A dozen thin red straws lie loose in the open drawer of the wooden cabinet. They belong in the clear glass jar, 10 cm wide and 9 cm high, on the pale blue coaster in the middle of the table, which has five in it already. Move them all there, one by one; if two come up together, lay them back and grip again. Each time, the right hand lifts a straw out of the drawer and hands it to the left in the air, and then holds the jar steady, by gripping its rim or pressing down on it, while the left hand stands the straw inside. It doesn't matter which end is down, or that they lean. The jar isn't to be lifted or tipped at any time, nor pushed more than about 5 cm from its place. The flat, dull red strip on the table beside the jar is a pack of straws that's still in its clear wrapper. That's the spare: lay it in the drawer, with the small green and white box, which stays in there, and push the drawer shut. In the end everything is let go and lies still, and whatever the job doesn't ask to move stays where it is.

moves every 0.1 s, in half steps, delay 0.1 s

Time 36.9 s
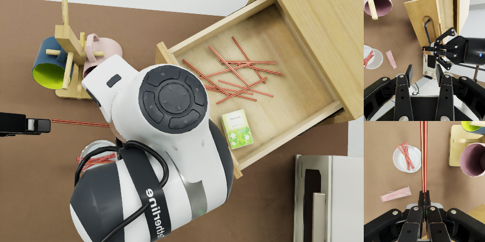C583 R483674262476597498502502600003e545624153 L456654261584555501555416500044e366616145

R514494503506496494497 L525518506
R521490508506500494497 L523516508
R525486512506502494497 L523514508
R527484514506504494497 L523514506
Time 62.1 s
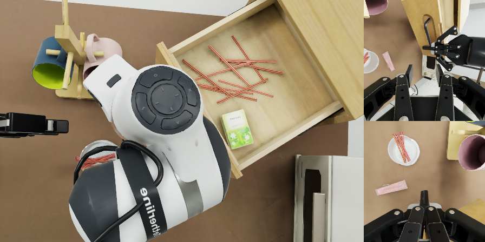C583 R487676264481598500501500600000e544624153 L462659261585553501553415500044e368617147

R491480487 L514508505
R497484488 L510506505
R501492492 L506502504
R506500496 L504500504
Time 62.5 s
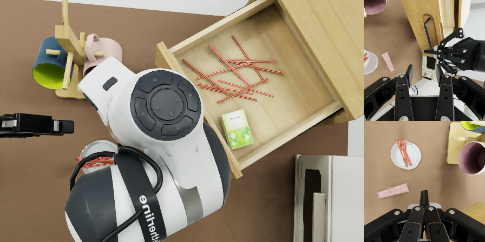C583 R485673263479598501500499600000e544623152 L463660261585553501553415500044e368617148

R506504498 L504500504
R504504500 L504500504
L504500504
L502500504
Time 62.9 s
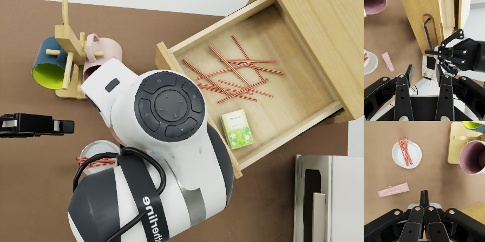C583 R486673262479598500499500600000e545623152 L463660261585553501553415500044e368617148

L502500504
L500498504
L500496504
L500496504
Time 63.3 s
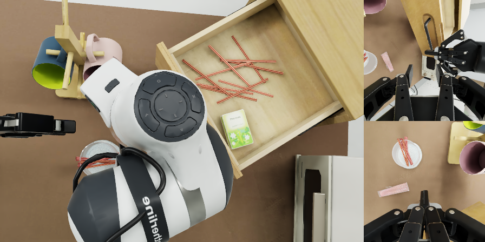C583 R485673262479598500499500600000e545623152 L464660261585552501552415501044e368617148

L500496502
hold
hold
hold
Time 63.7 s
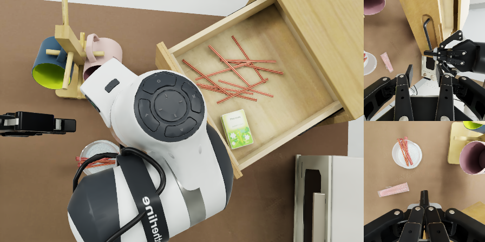C583 R485673262479598500499500600000e545623152 L464660262585552501552415501044e368618148

hold
R517486513500508502500 L496498498
R534474527502514504500 L494496498
R553462542504522506500 L492494499
R566458551504528506500 L490494497500500502500
R568458553505530508500 L492492495
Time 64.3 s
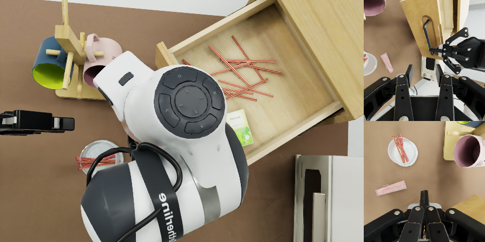C583 R491670266478597503504498600000e546623152 L463659262585552501552415501044e368618149

R569464555505530508500 L489492493
R567468557503530510500 L489492491498502504500
R567472561503530510500 L487492491498502506500
R546482550503524508500 L487494489496502506500
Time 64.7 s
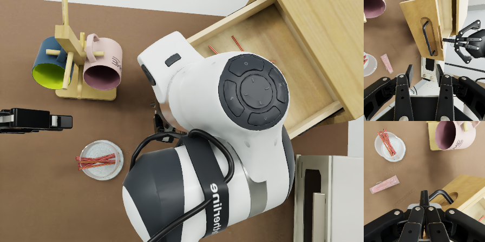C583 R502664273475596509517495598000e549623153 L463658263586552502552414500044e368618149

R546490554503524508530 L485494487496502506500
R549496560503526510530 L483494485496502506500
R560496569503530512529 L481494485495502508500
R547498560503524510516 L483496483495502508500
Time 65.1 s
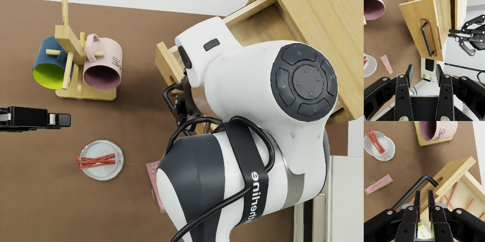C583 R512661279473595513528494596020e551624155 L462657264586552503552414499044e368618149

R551504562503524512500 L481494483495502508500
R551508566505526512500 L478494482495502508500
R560510573505528514500 L476492482495502508500
R547510560503524510500 L478494482493500509500
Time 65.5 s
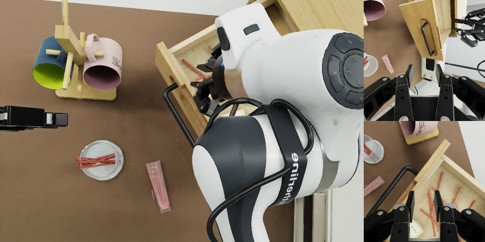C583 R522661287470594519540494592030e555626158 L461656264585552502552415498044e367618149

R545520565503524512500 L478492482493500509500
R542530569503526512500 L478492482493500511500
R546540577503528514500 L476492480495500510500
R535534563503522512500 L478494482495500508500
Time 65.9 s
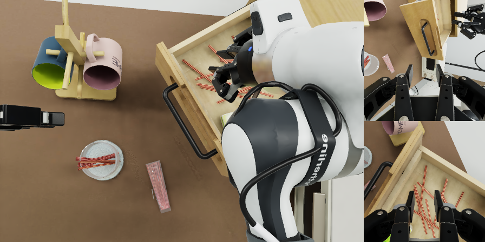C583 R529664293468592523548495588030e557628160 L460655264585553502553415499044e367617149

R521550559503522512500 L478494480495500508500
R508566556503526514500 L478494480493500509500
R502582554503528514500 L476494480493500511500
R501572538501522510500 L478496482493500509500
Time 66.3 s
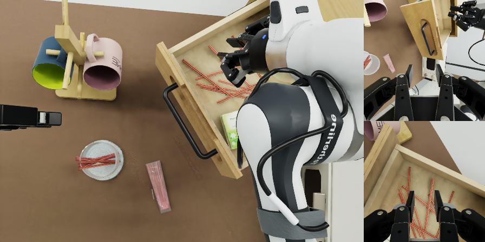C583 R534671302465589529558496581030e559631163 L459654264584554502554416498044e367617148

R500572526499520508500 L478496482493500509500
R498564520499518508500 L478496482493500509500
R497562516500516506500 L480496481495500508500
R497558514500514506500 L480496481495500508500
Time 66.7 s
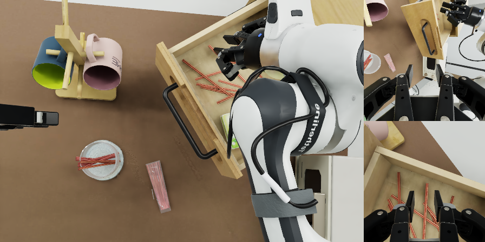C583 R534680305463587532563499578030e560632164 L458653264584554502554416498044e367617148

R499552510500514504500 L480498481495500508500
R499544508498510502500 L480498479493500509500
R500538504498508502500 L480498479493500509500
R498532504498506500500 L482498481493500509500
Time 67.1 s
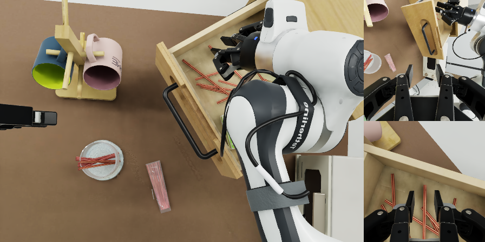C583 R534686307463587533566500575030e560632164 L458652264584555502555416498044e367617148

R498532506500506500500 L482498481495500508500
R498532506 L482498481495500508500
R498534506 L482498481495500508500
R498528504 L485498483494498506500
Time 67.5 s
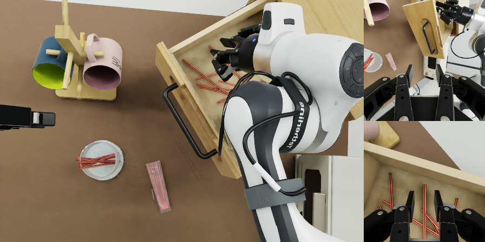C583 R534689307463587533567500575030e560632164 L457652263583556501556417499044e367617148

R498522504 L491498489
R498516504 L495502490
R498514504 L497504492
R498512504 L497504492
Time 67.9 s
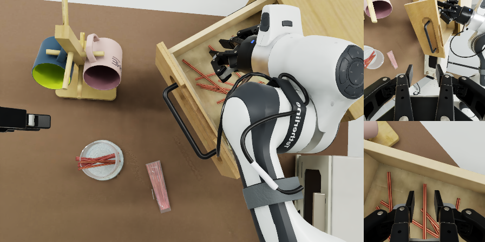C583 R534690307463587534567500574030e560632164 L455651262582557501557418501044e366617147

R498512504 L498504494
R498508504 L500504496
R496504504 L502502496
R496502502
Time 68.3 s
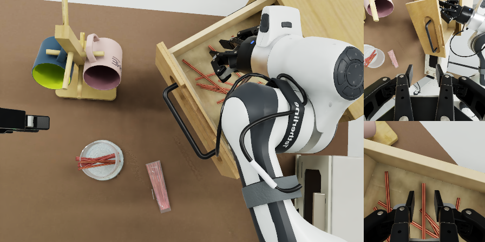C583 R534692307463587534568500574030e560633165 L455652262582558501558418501044e366617147

hold
hold
hold
hold
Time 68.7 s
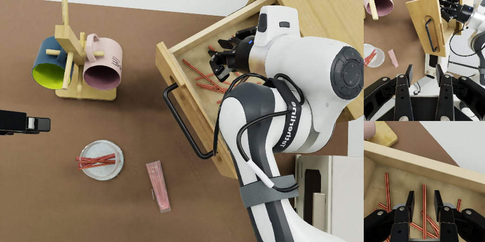C583 R533692307463587534568500573030e560633165 L455652261582558500558418501044e366616146

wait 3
R500504500
R500510500
R500518500
R500522500
R500526500
R498524498
R498518498500498500470
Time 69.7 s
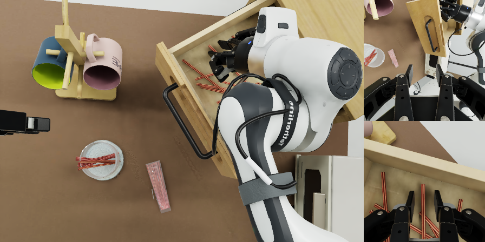C583 R534695308464587534569500573030e560633165 L455652261582558500558419501044e366616146

R498510498500498500470
R498504498500498500470
R500502498500498500487
hold
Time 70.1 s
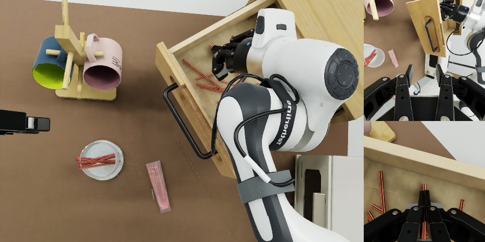C583 R534696308464587534569500573003e560633165 L455652261582558501558418501044e366616146

hold
hold
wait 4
R500472496
R500442494
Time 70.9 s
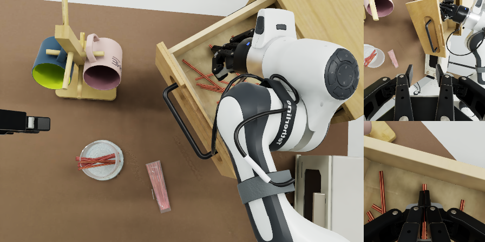C583 R534696308463587534568500573003e560633165 L455652261582558501558418501044e366616146

R501414486494506502497
R500394476486514503497
R502404474484518503497
R504404472480524504497
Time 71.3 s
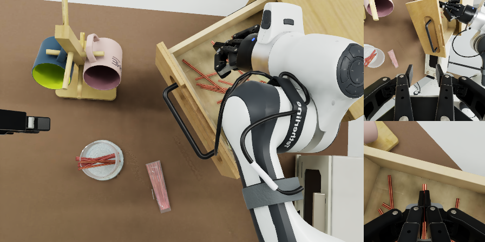C583 R533687307463587534570502571003e560632164 L455652261582558501558418501044e366616146

R506408469476530502497
R508420471476528502497
R499422466474532500497
R491424459472534498497
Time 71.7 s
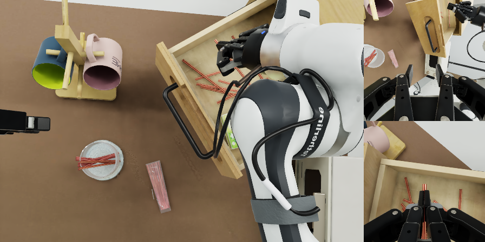C583 R532672302463588529578513561003e558631164 L455652261582558501558418501044e366616146

R487436461476532498497
R472446454476534496497
R464456447474536496497
R466466447475534494497
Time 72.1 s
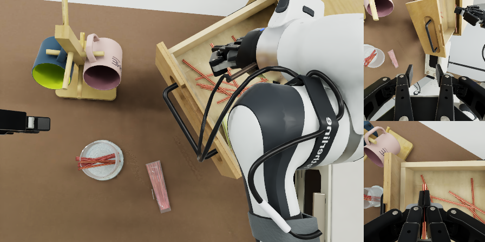C583 R527665297464590525584520550003e556631164 L455652261582558501558418501044e366616146

R483476461466568505497
R502484476457604513497
R517492485449630520497
R517494491448642526497
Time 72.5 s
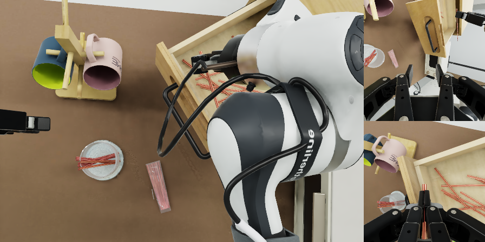C583 R522662292467592522594530515003e553630163 L455652261582558501558418501044e366616146

R511494491446648530497
R507494491446646530497
R505494490460608521497
R482490471467576511497
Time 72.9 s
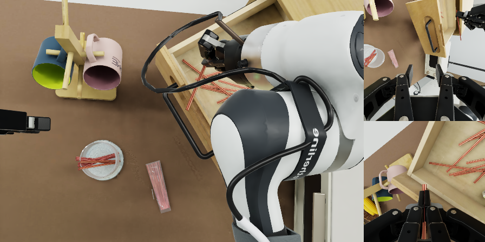C583 R523662292468592522574539445003e552630163 L455652261582558501558418501044e367616146

R456488453470554504497
R447486444474542502497
R439488437474540500497
R440494429474540498497
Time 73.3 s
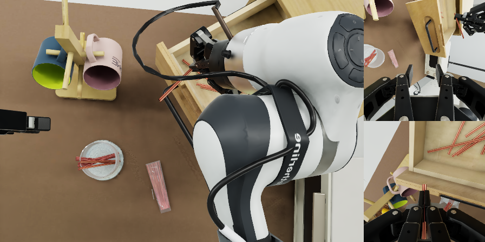C583 R515661288469593519552534422003e549630162 L455652261582558501558418501044e367616146

R452500432474536496496
R452508428473536494497
R452514426473538492497
R460516431475536492497
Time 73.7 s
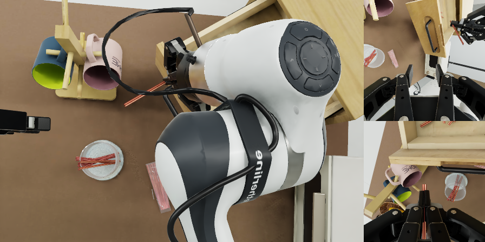C583 R504661281469594514539525411003e546628159 L455652261582558501558418501044e367616146

R460524429475536490497
R458528427473538488497
R467528432475536488497
R467534432477536488497 L510508501
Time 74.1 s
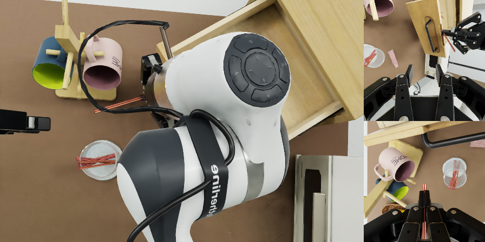C583 R495664275471595509527517405003e543626157 L455652261582558501558418501044e367616146

R471536438479536488497 L518514501
R477534442481534487497 L524518500
R490524455487526489497 L520518500
R495520464489524489497 L524520498
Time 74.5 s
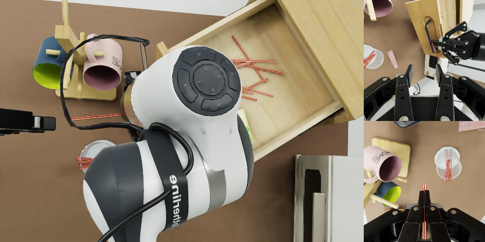C583 R487669268474597502514506401003e540625154 L458653262582558501558418501044e367617147

R500518470491522491497 L524520498
R498518474493522491497 L524520498
R498516476493520491497 L522518498
R503510482497516490497 L514514499
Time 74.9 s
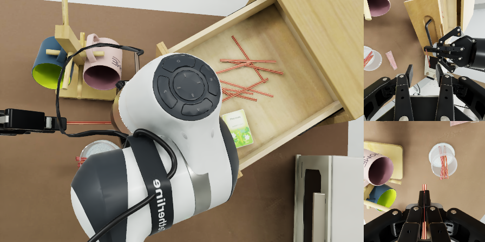C583 R484673264475597499507501400003e539624153 L461656262582558501558418501044e368617148

R509504487499512492497 L512512499
R513498491501510492497 L512512499
R515496493501508492497 L514514497
R515496493501508492497 L516514497
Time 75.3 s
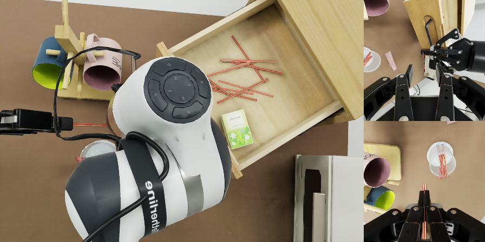C583 R483674263476597499504500400003e539624153 L463657262582558501558418501044e368618149

R515498493499508492497 L516514497
R511498493500506494497 L510510497
R507498493 L506508498
R504500496 L502506498
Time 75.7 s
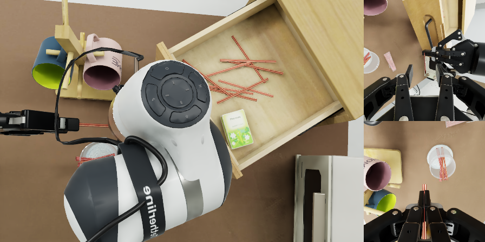C583 R484673263479598500501500400003e539623152 L465659262582558501558418501044e369618149

L500504498
L500504498
L500504498
L500504498
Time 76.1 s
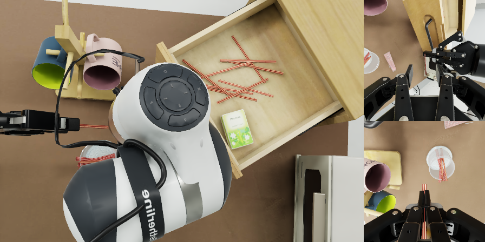C583 R485673262479598500500500400003e539623151 L465659262582558501558418501044e369618150

hold
hold
hold
hold
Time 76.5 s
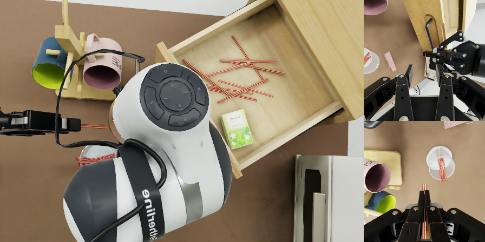C583 R485673262479598500500500400003e539623151 L466659262582558501558418501044e369618150

hold
L498494500500502504477
L498490502498504506477
L498490502498504504460
L498490502498502504471
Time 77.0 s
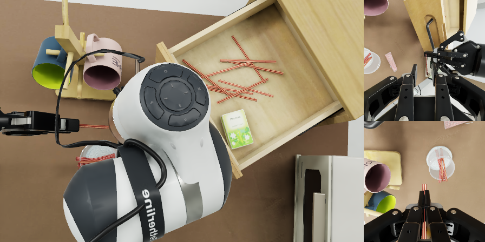C583 R485673262479598500500500400003e539623151 L465659262581559501559419500025e369618150

L498494500496502502478
L500496500494502502491
L498496500
L498496500
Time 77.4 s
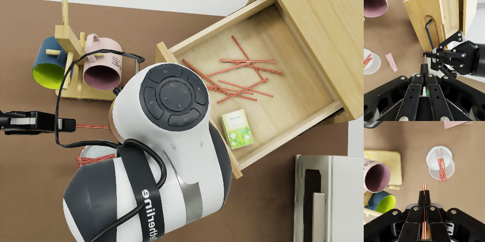C583 R485673262479598500501500400003e539623151 L465659262581559501559419500003e369618150

L500496500
L500496500
L500496500
hold
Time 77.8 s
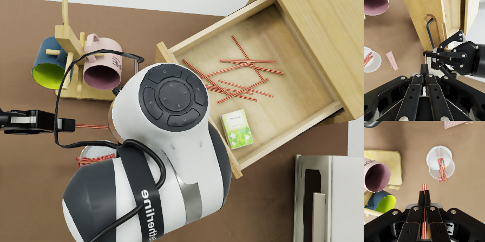C583 R485673262479598500501500400003e539623151 L465659262580560499560420501002e369619151

hold
R500500502500500500520
R500500502500500500520
R500502502500500500520
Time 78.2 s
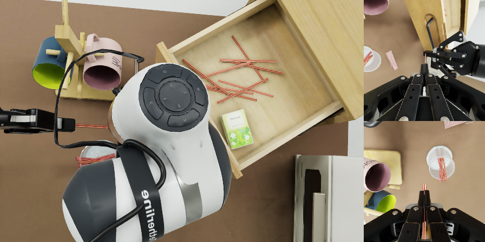C583 R485673262479598500501500400009e539623151 L465658262580560499560420501002e369619151

R500500502500500500508
hold
hold
hold
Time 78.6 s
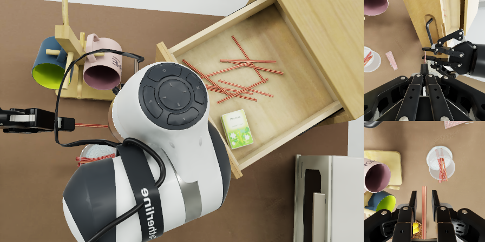C583 R485674262479598500501500400023e539623151 L465658262580560499560420501002e369619151

hold
hold
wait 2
R500514494 L478514496500500504497
R497526490500500502500 L453522494501500508497
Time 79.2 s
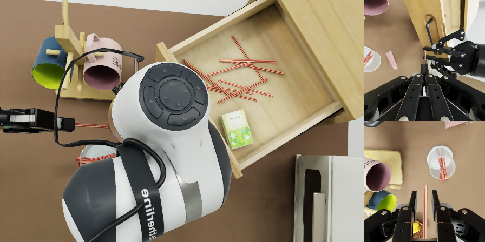C583 R485673263479598500501500400023e539623151 L465658262580560499560420501002e369619151

R495548484500500504500 L435542487501500512497
R492564479 L424556478503500514497
R490566473501500508500 L426556472505502514497
R487572461501498510500 L437566463505502514497
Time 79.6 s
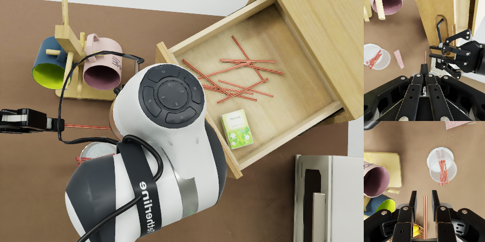C583 R485680263479598499500499400023e539623151 L458665262577564499564423503002e368618150

R484576453503498510500 L446574456505502516497
R484578449503500510500 L456578455507502515497
R483584443503500510500 L462582457509500515497
R483586439503500512500 L467584459511500515497
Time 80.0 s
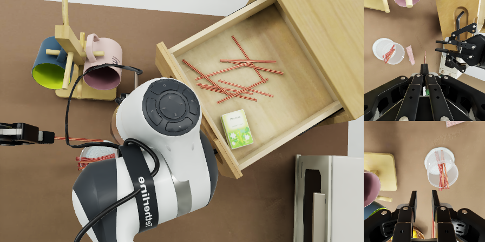C583 R482693260476597498501498400023e540621149 L452677256572569496569428504002e367616146

R485584439503500512500 L471584460511500515497
R485584437503500512500 L477580460511500515497
R487584437503502510500 L479576462511500515497
R487580437505502510500 L479570466511500515497
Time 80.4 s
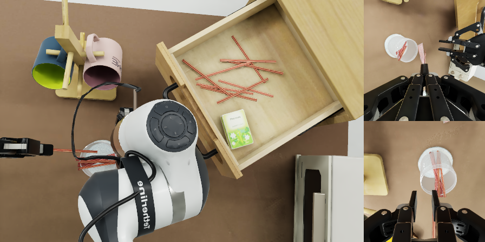C583 R480707254472596498501498400023e540620146 L449690251567574497574433504002e367615142

R490554449505502508500 L484546475511500511497
R492546454505500508500 L485534483511500509497
R495540462505500508500 L487524487511500507497
R495540468505502508500 L487522489511500507497
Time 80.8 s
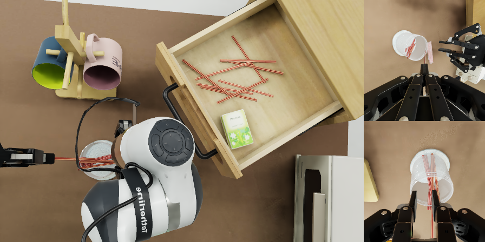C583 R479715250470595498501498400023e540619145 L447697247564577497577436504002e367615141

R496538470504502506500 L489520491510502505497
R496530474504502506500 L491516493510502505497
R496524476504502506500 L494508496510502505497
R496520480504500506500 L494502498512502503497
